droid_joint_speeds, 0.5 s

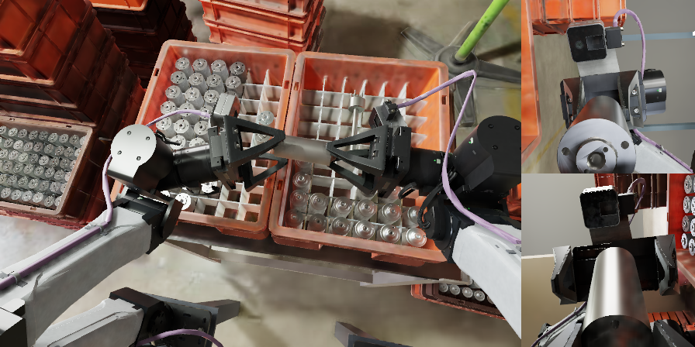R joints 3 86 36 45 -83 90, 287 -47 243, 6 100 -1, -8 0 -100, 34. L joints -9 77 25 55 63 -90, 282 35 245, 31 -95 2, -4 1 100, 87. Camera 94 -15 666, 33 15 -93, 17 -98 -10

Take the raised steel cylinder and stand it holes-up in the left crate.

[0.00, 0.01, -0.01, 0.03, 0.00, 0.02, 0.80, 0.00, 0.00, 0.01, -0.02, 0.02, 0.01, 0.03]
